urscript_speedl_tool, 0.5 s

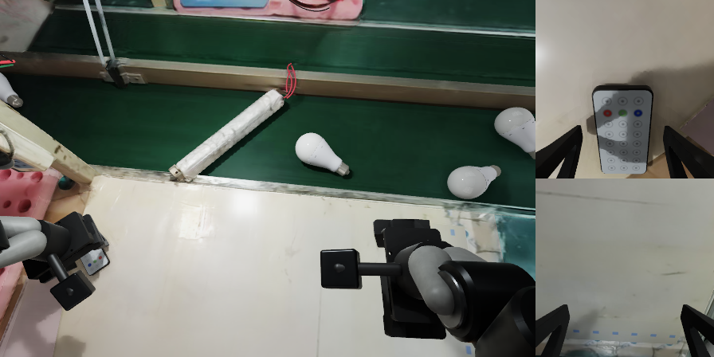R 162 430 27, 0 100 -1, 4 1 100, 89. L -356 546 81, 1 100 -1, -80 0 -60, 64. Camera 564, -2 92 39, 100 2 0

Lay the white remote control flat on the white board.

speedl(in_tool([0.000, 0.000, 0.000, 0.00, 0.00, 0.00]), a=5) # right
rq_move(3) # right
speedl(in_tool([0.001, 0.000, 0.006, 0.01, 0.00, 0.02]), a=5) # left
rq_move(192) # left
